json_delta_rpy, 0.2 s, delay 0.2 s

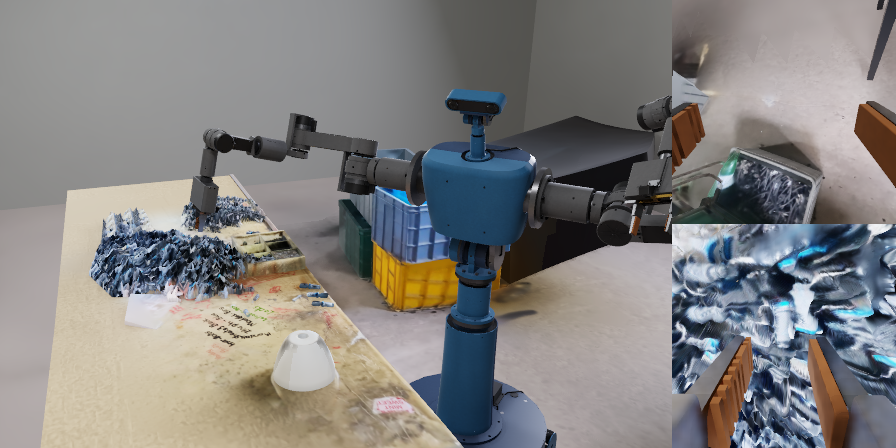R 354 -803 102, 19 -11 -98, 49 87 0, 25. L 371 488 361, 67 0 -74, -38 -86 -35, 68. Base. Camera 1740 610 815, -79 -51 -34, -54 84 0

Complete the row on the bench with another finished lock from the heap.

{"right": {"position": {"x": 0.7, "y": -1.0, "z": -11.3}, "rotation": {"roll": 0.0, "pitch": -0.1, "yaw": 0.4}, "grip": 0.35}}
